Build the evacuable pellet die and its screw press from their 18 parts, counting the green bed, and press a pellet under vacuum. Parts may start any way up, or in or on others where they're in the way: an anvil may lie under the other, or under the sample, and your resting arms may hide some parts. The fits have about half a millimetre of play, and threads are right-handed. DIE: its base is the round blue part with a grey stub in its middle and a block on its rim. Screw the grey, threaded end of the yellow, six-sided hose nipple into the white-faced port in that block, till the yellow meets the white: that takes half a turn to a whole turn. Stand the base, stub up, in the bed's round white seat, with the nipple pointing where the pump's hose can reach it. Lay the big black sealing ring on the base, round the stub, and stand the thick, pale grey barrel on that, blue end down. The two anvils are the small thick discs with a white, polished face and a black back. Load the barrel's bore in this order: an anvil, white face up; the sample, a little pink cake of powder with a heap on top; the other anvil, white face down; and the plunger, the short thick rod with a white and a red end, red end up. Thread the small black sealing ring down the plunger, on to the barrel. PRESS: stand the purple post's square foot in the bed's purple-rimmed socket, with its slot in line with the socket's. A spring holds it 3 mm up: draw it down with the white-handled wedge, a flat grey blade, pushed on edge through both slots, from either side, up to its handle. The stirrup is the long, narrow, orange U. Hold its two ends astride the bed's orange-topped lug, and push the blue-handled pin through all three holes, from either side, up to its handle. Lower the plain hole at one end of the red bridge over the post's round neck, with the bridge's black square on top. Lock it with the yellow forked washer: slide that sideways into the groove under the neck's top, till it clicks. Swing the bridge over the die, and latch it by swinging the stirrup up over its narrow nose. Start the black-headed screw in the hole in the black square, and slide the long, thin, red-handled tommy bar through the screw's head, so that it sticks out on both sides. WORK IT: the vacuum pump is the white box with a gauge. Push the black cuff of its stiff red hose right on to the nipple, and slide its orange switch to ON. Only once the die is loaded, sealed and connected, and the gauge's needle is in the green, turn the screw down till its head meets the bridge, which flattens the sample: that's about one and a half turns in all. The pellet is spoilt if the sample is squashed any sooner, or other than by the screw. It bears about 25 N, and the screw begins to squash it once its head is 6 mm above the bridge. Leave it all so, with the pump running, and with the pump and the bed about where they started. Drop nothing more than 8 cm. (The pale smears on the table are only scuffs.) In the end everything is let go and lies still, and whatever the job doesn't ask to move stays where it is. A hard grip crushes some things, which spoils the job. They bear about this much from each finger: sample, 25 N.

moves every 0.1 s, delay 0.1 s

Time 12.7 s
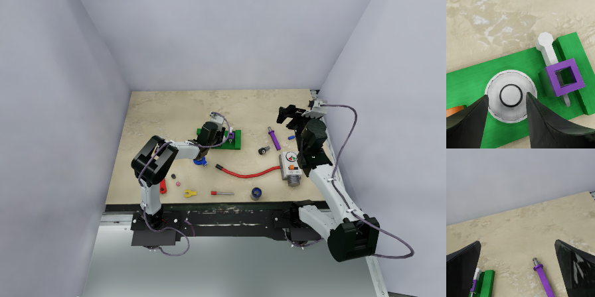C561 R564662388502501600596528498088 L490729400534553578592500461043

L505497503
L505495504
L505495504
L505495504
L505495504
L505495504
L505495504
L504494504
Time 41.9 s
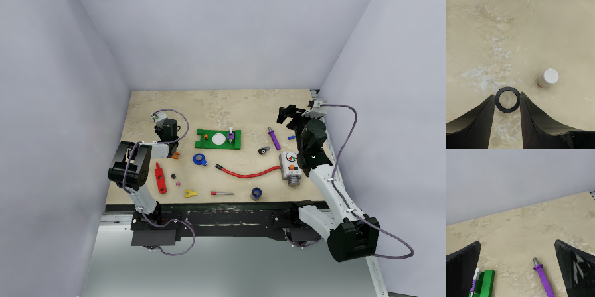C561 R564662388502501600596528498088 L422726403460547579588496547029

L495524492496497501500
L495524492495497501500
L495521492496497500500
L495519492496497500500
L495518492496497500500
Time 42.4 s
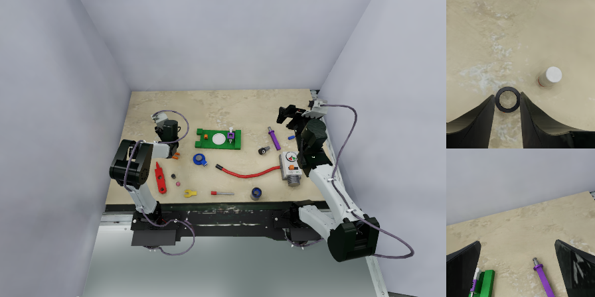C561 R564662388502501600596528498088 L422728403460547578588497547029

L495518492496497501500
L495518492496497501500
L495518492496497501500
L495518492496497501500
L495518492496497501500
L495518492496497501500
L495516492496498501500
L496510494
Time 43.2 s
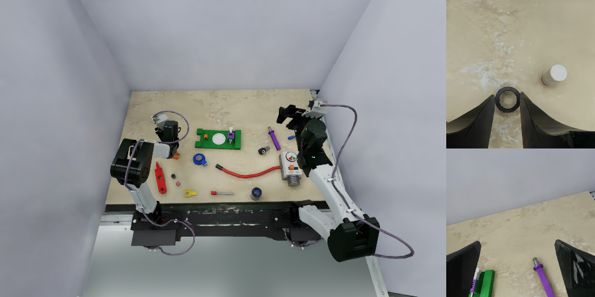C561 R564662388502501600596528498088 L421732402459550576588499548029

L498503497
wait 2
L499503500
L499506500501499499500
L499507499
L499508499
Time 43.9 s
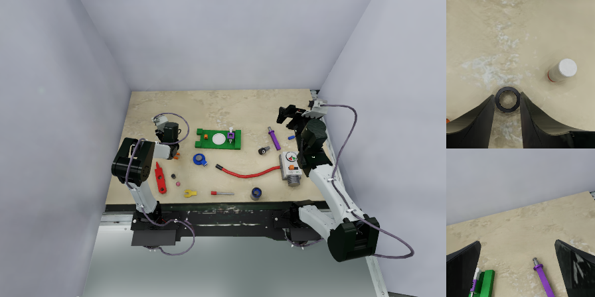C561 R564662388502501600596528498088 L420734401458550576587499549029

L499506500
L500504501
L500502501
hold
hold
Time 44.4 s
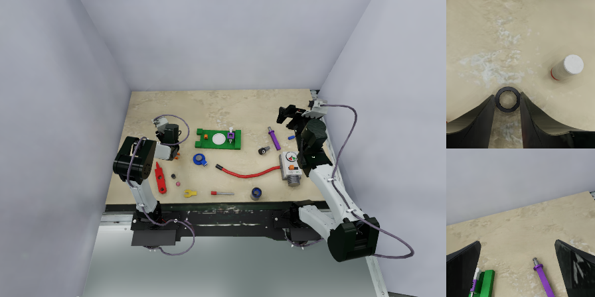C561 R564662388502501600596528498088 L420735401458550576587498549029

hold
L500501500500499500516
L500500500500500500516
L500500500500500500513
hold
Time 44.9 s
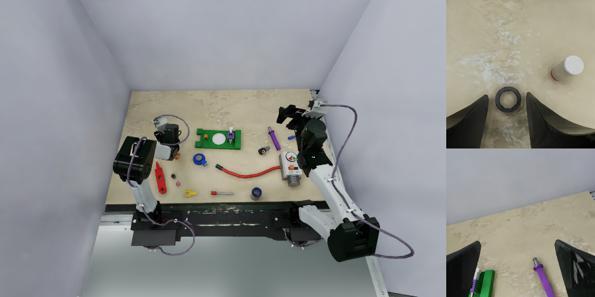C561 R564662388502501600596528498088 L420735401458550576587498550045

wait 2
R492505509496499500500 L500487500502500500500
R483510519491498501500 L500475500504501501500
R474516527487497501500 L498466499502504502500
R469516529486498501500 L497458497500507502500
R470517527485499501500 L495457496497509503500
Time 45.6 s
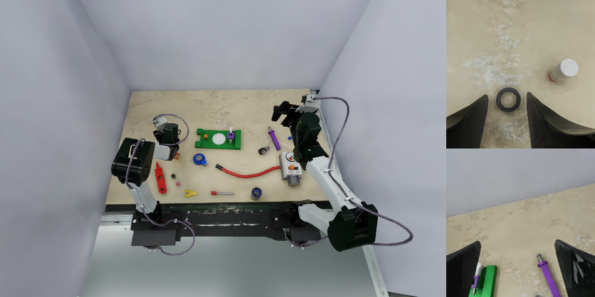C561 R557668395497512599596527500088 L420729401458547577587497549045

R481511518490501501500 L498471496495509502500
R481513517490502500500 L500479494492512503500
R480517515489502500500 L502481493490515502500
R472519520487501499500 L501476492489518502500
R478515516490501499500 L502473496493515501500
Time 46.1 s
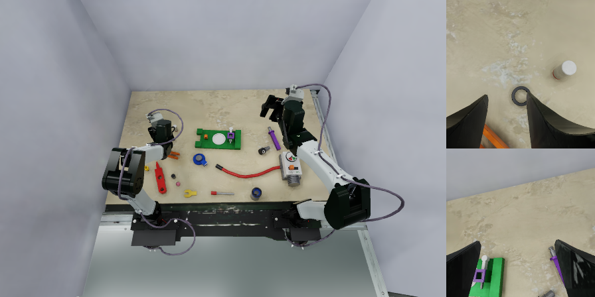C561 R546674403494527596597526499088 L416723397463553576591503542045

R479519513490502498460 L504471494493517501500
R479520512490503498460 L506473490492518501500
R473521515489502498460 L505473484490520501500
R478517512491502498484 L505474489493517500500
R479522509490502497488 L506472486493518500500
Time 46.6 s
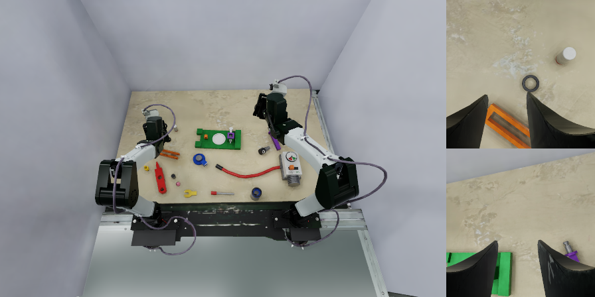C561 R535683409493540592597523498036 L414715393473559576596506529045

R479523507490503496500 L508473482493519500500
R472524510490502496500 L508471477492521499500
R478521507492502496500 L507472482495518499500
R479524504492502495500 L509471480495519499500
R480525504492503495500 L511473475494520498500
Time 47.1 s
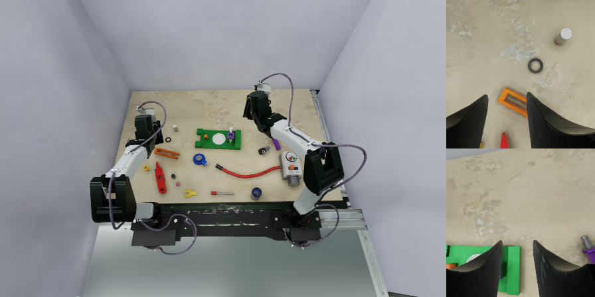C561 R526694411493551586598518497034 L413708387483565575599508515045

R475526506492503494500 L512471468494522498500
R479521504493503495500 L511472474496518498500
R480525500492503494500 L514471472497519497500
R481526499492503494500 L516473469497521497500
R477528501493503493500 L517472463496522496500
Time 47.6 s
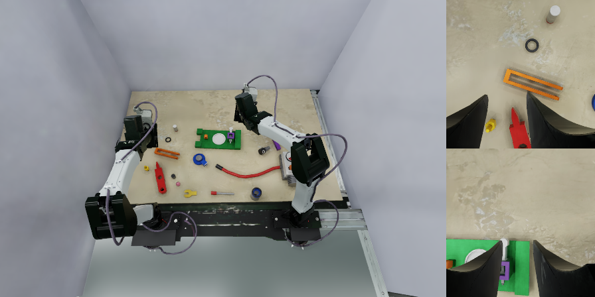C561 R516703413495559581599512497034 L414701377496569572600507498045

R474534498492502492500 L518469460498522496500
R478536495492502491500 L521470462499522496500
R486526495494503493500 L521478469499519496500
R493520497496504494500 L520483472499518496500
R498515499498504495500 L519485476499516495500
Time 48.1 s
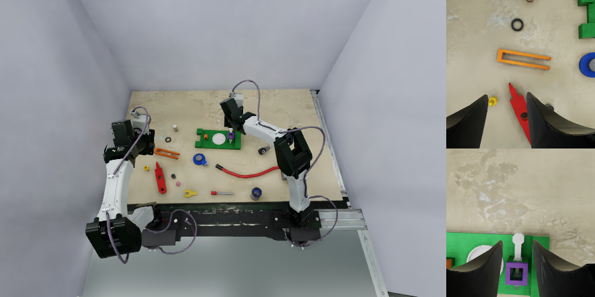C561 R506716411498567574600505499034 L416694365509571570598505483045

R499511501499504496500 L517484481500514496500
R500513500500503496500 L516482483501512496500
R500512500500503497500 L516482485502512496500
R501509501501503497500 L515483487502510496500
R501509501501503498500 L514484488502510497500
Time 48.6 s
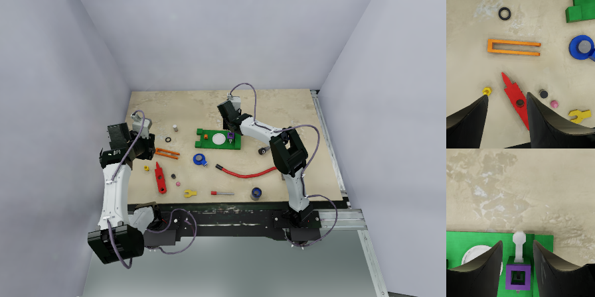C561 R505721411500569573600503498034 L418692360516572568597502476045

R501510501501503498500 L514484489503510497500
R501510501501503498500 L513485491503509497500
R502511500501503498500 L513485491503508497500
R502512500501503498500 L513485492503508496500
R503511499501503498500 L513485492503508496500
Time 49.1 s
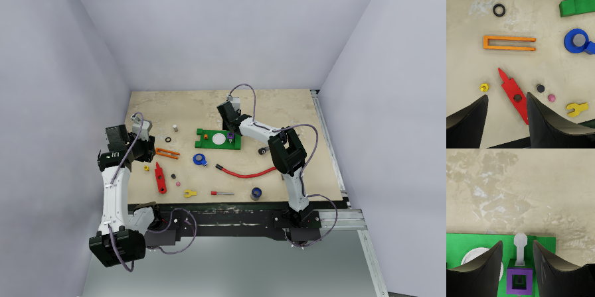C561 R505722412500568573600503498034 L419691357518572567596501473045

R503513498500503497500 L513485492503508496500
R504513497500503497500 L512485494503508497500
R504511497500503497500 L512486495503507497500
R504510497500503497500 L511486497504507497500
R504508497500503497500 L510487497503506497500
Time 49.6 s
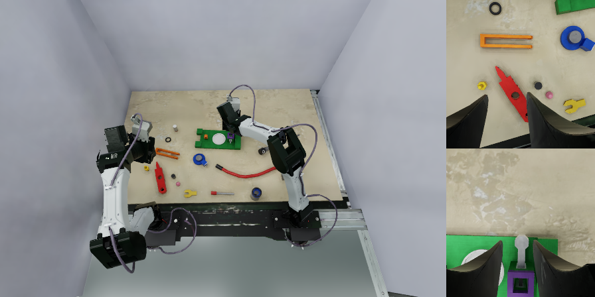C561 R504723412499568573600503498034 L420691356520572567596501471045

R504508497500503497500 L510487497503506497500
R504508497500503497500 L510487497503506498500
R504508497500503497500 L510487497503506498500
R504509497500503497500 L510487498503506498500
R504508497499503497500 L509487498504506498500
R503507498 L509487498504506498500
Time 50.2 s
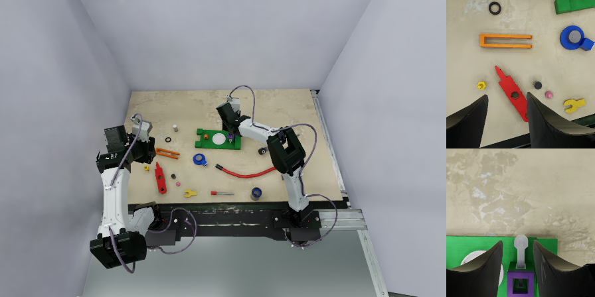C561 R505724412501568574600502496034 L420691356520572567596500471045

R503504499 L509487498504506498500
R503502499 L510487498503506497500
R503501499 L510488498503506497500
R503501499 L509489498503505498500
R502500499 L508491498502505498500
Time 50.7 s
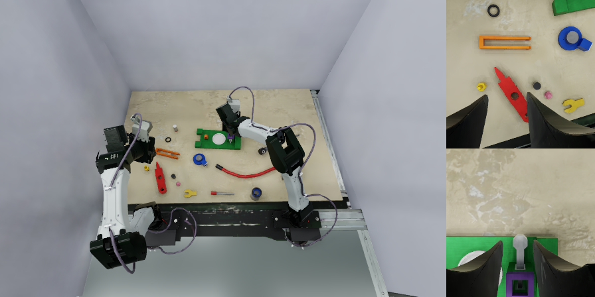C561 R505725412502568573600502495034 L421690356521571567595500469045

R502501499 L507492498502504498500
R503500499 L506492498502504498500
R502501499 L507492498502504498500
R502501499 L507492498502504498500
R502501499 L507492498502504498500
R503501499 L507492498502504498500
R502501499 L507492498502504498500
R502501499 L507492498502504498500
R502501499 L506493498502504498500
R502501499 L505495499501503499500
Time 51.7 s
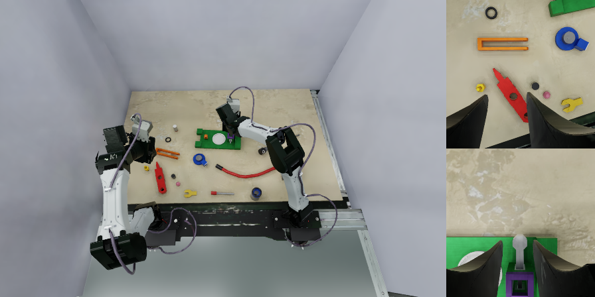C561 R505725412503568573600502495034 L422688355524570568594500467045

R502501499 L503499499
R502501499
hold
hold
hold
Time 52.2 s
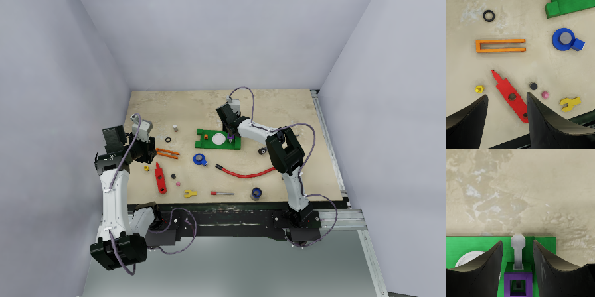C561 R506726412504568573600500495034 L422687355524569568594500466045

hold
R499498500
R499498501
R499502501
R499506502
R499507502500500500500
R499509502
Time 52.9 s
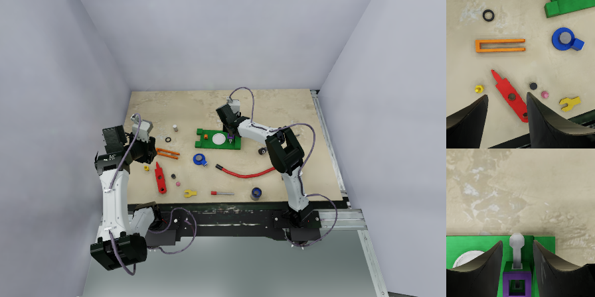C561 R506727411504569572600500494034 L422688355525569568594500466045

R499508503500500500500
R498504503
R498503503
R498502504501500501500
R498501504
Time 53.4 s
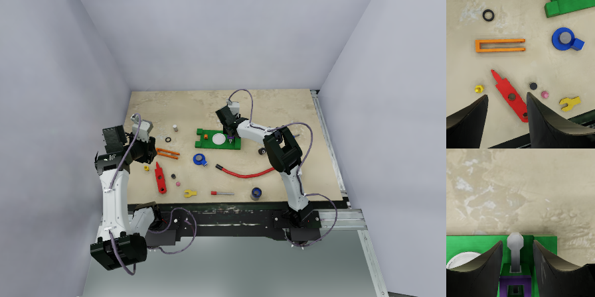C561 R506730411505570571600498495034 L422688355525569568594500466045

R498501505
R498501504
R498500504
R498500504
R498500504
R498500504
R498500503
R498500503
R498500503
R498500503
R498500503
R498500503
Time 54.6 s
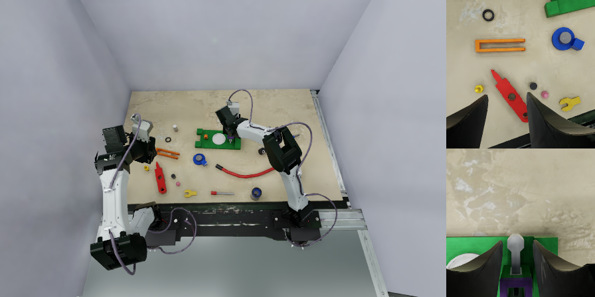C561 R506731411506570571600498494034 L422688355525569568594500466045

R498498503
R498497503
R499497502
R499497502
R499497502
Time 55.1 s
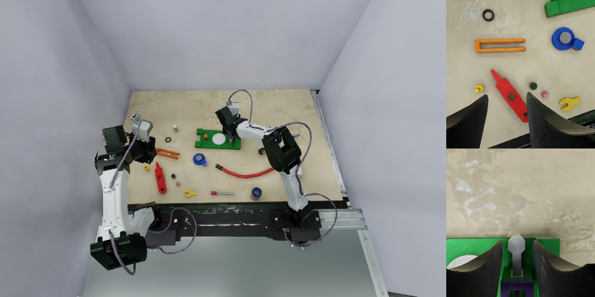C561 R506731412505570571600498494034 L422688355525569568594500466045

R499498501
R499498501
R499499502
R499501502
R499502501
R499503501
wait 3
